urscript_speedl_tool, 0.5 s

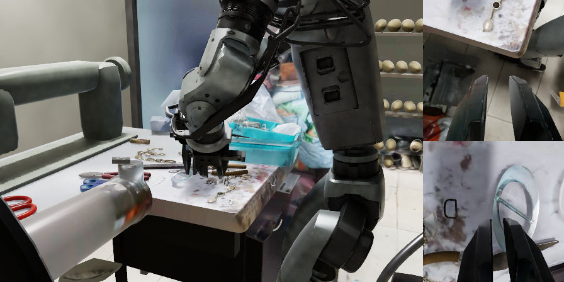R -42 289 783, -7 94 -32, -96 2 28, 9. L 4 220 579, 9 81 58, 99 0 -15, 17. Camera 311, 0 28 96, 100 0 0

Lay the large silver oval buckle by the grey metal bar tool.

speedl(in_tool([-0.001, 0.003, 0.009, 0.00, 0.00, -0.01]), a=5) # right
rq_move(255) # right
speedl(in_tool([0.000, 0.000, 0.000, 0.00, 0.00, 0.00]), a=5) # left
rq_move(201) # left
